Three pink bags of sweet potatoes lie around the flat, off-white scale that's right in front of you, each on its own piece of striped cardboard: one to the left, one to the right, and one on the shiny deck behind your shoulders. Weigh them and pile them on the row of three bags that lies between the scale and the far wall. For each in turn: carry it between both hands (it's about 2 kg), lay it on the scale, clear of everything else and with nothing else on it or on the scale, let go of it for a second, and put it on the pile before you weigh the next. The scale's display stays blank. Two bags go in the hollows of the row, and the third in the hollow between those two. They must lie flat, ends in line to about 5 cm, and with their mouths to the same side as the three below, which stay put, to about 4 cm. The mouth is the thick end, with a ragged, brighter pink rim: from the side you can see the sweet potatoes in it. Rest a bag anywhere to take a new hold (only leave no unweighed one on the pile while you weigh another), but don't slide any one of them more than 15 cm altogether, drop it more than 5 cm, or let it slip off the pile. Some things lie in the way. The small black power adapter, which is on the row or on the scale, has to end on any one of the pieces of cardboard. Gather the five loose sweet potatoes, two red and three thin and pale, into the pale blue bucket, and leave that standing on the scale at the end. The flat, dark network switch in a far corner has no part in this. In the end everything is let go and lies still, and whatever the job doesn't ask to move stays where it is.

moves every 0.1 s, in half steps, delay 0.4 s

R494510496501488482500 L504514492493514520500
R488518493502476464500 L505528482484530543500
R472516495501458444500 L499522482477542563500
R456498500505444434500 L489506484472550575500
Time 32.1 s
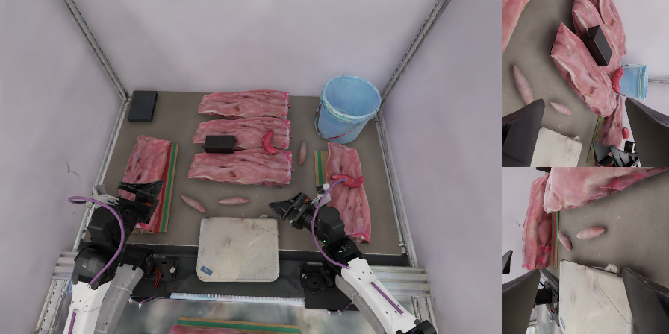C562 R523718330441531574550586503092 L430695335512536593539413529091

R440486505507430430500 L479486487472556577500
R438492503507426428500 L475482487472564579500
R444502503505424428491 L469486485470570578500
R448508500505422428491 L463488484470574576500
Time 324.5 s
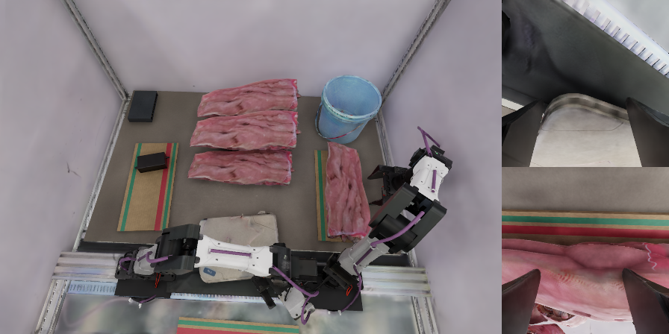C562 R606725346486599509488507401091 L520741278511598484415501447092

L496496496
L496496498
hold
hold
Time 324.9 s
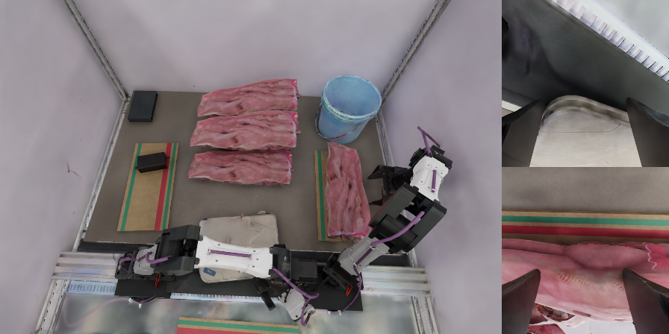C562 R606725346486599509488507401091 L520741277511598484416500446092

hold
hold
hold
hold
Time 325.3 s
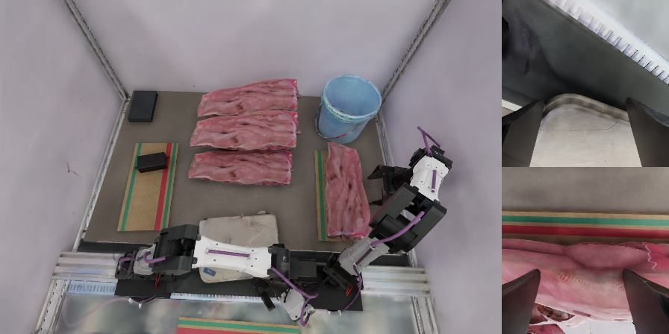C562 R606725346486599509488507401091 L520740277511598482416500446092

hold
L494482498500500504500
L486464497500498508500
L522434491500500492500
L561408487499504474500
L580406508498506452500
L586412532499508438500
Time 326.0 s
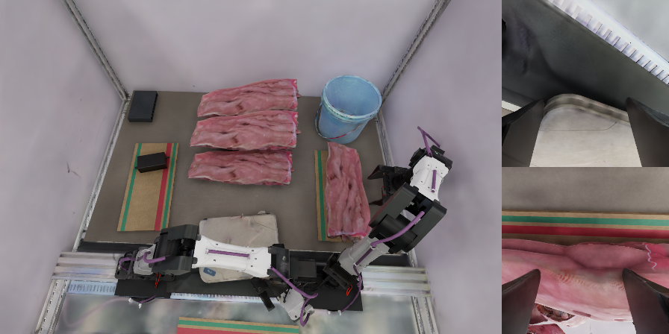C562 R606725346486599509488507401091 L519740277511598482416499446092

L594422582500504426482
L616428625502502416482
L638438660506498408460
L646446671509500401472
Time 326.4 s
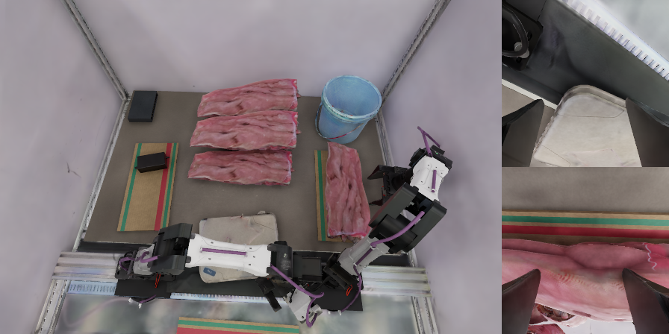C562 R606725346486599509488507401091 L526729276524595481416510446092

L642450665515504399460
L640446657519506395471
L632442660523506391460
L624450662525506391474
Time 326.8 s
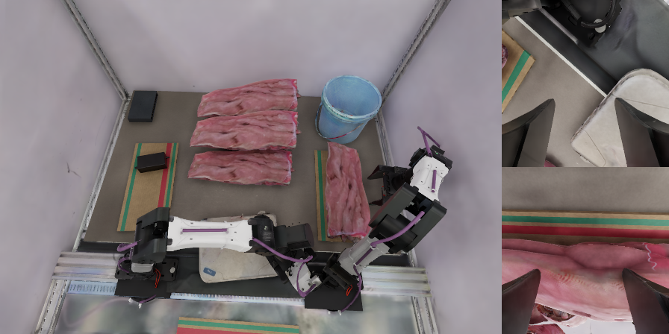C562 R606725346486599509488507401091 L538722299556581483428538441049

L602494659523504403487
L580528654522500413500
L557542605519502433500
L541542562516504449500
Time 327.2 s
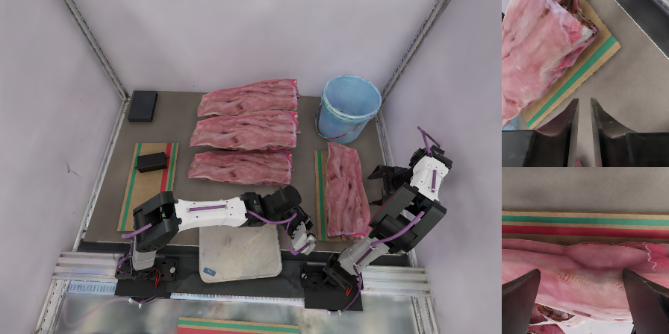C562 R606725346486599509488507401091 L551719321583554488450564442007

L533502522512504461500
L530468505512506467500
L526456505511502475500
L520466505507502482500
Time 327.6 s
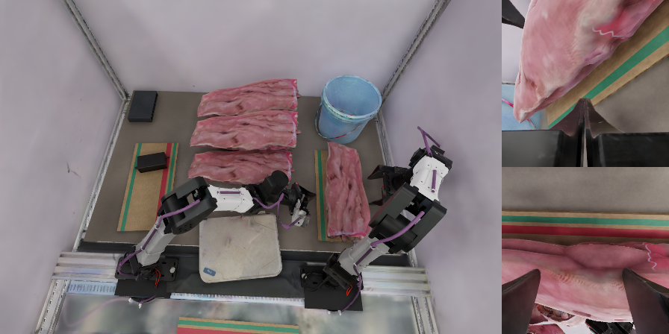C562 R606725346486599509488507401091 L559731344596527493474579444000

L518478505505500486500
L516482505503500488500
L514488505504500490500
L508502502
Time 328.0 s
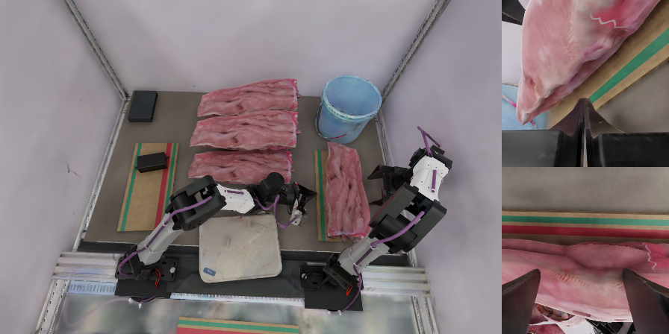C562 R606725346486599509488507401091 L561731345598517492481583448000

L504510500
L502510498
hold
hold
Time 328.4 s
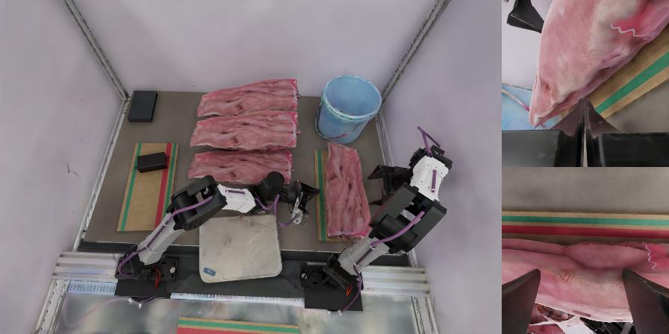C562 R606725346486599509488507401091 L563728346599512492486585449000

hold
hold
hold
hold
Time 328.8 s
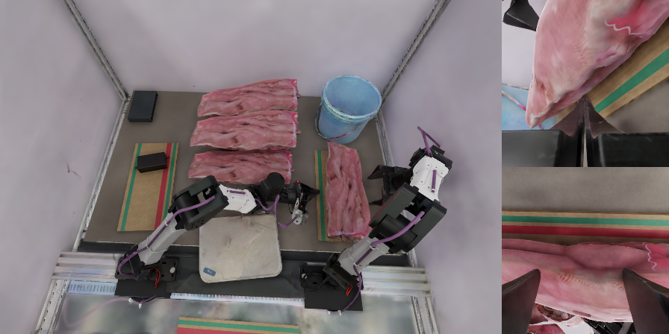C562 R606725346486599509488507401091 L563729346599511492486585449000

R500514508504498506500 L504504504500498502500
R499528516511496512500 L510508504502496500500
R495556514511494519500 L518516503
R490578508509494528500 L524532501
R482590501504496534500 L524534499
R480586499502498534500 L522528497
R480552501503498524500 L516514499
R478522505505498516500 L514506499502496500500
R476500505506498510500 L512504497
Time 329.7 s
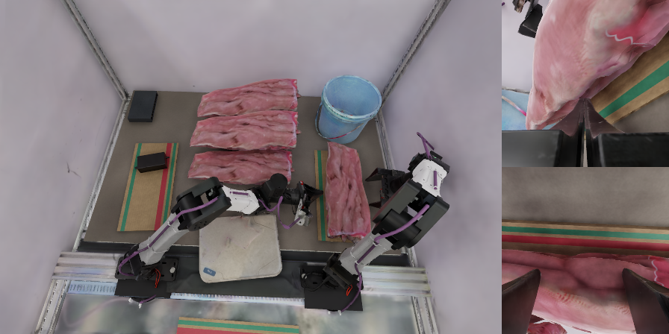C562 R606735346475596509488507401091 L567731345599511492486585450000

R474492505504498510500 L512504495
R476492503504500510500 L510502494
R476488501504500510500 L510502494
R476488501502500510500 L510502494
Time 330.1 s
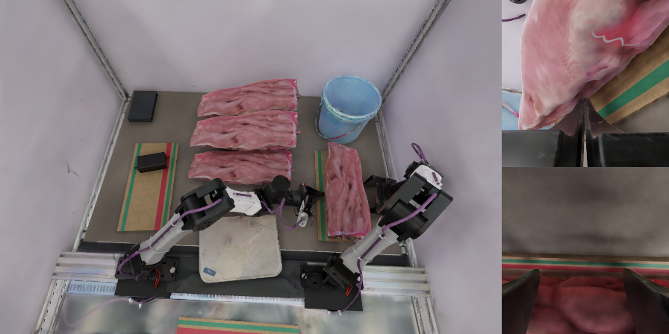C562 R605743345468594508488505401091 L568733345599511493487585450000

R476488501502500510500 L510502494
R476486501502500510500 L510500494
R476486501502500510500 L510500494
R478486501502500510500 L508498492
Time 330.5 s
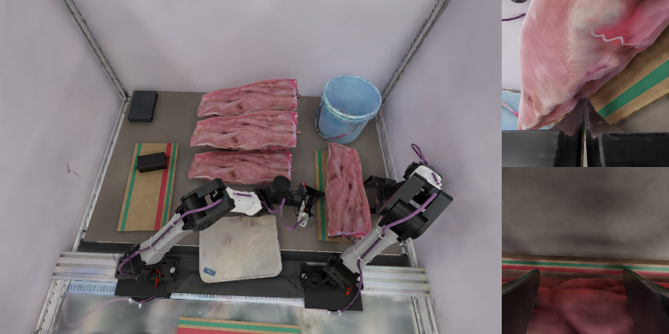C562 R604743345468594509488506401091 L568733345599511493487585450000

R478486501502500510500 L508500492
R478486501502500510500 L508498492
R480486501502500510500 L508500492
R480488501500500510500 L508500492
R480488501500502510500 L508500492
R482488501500502510500 L508500492
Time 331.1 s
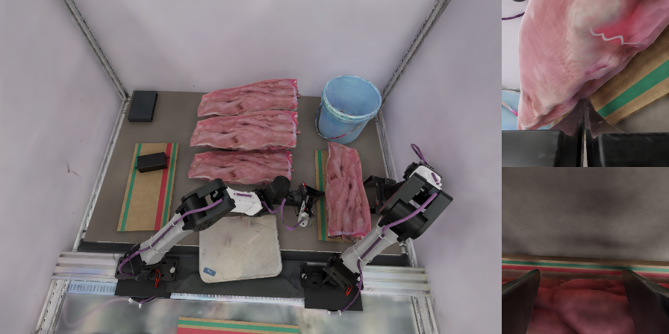C562 R604743345468594510488506401091 L568733345599511493487585450000

R482488501500502510500 L508500492
R482488501500502510500 L508498492
R482488501500502510500 L508500492
R482488501500502510500 L508500492
R482488501500502510500 L508498492
R482488501500502510500 L508498492
R482488501500502510500 L508500492
R482488501500502510500 L508498492
R431468489494500532500 L524498457500510498500
R381448478489500557500 L540498424500522498500
R343418474484502579500 L555448397507530484500
R302386467477506601500 L568400371513538469500
R305370475483506603500 L568334373524538455500
R307356483487508603500 L568268377533538438500
R313342493495510600500 L564232375537538432500
